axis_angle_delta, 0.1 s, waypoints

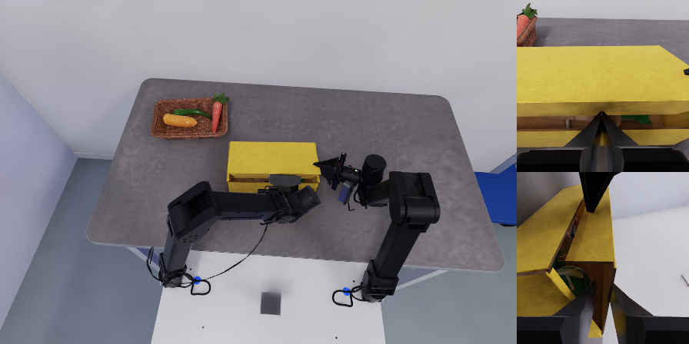R 374 -132 108, 30 95 -9, 21 3 98, 15. L 316 -23 99, 86 5 -51, 5 -100 -1, 0. Camera -160 45 957, 50 2 -86, 7 -100 2

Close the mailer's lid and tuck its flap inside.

right position: -1.1 -3.7 0.7; rotation: -0.17 0.96 -0.22 0.9; gripper: 0.9
left position: 0.0 0.0 0.0; rotation: 0.10 1.00 -0.02 0.5
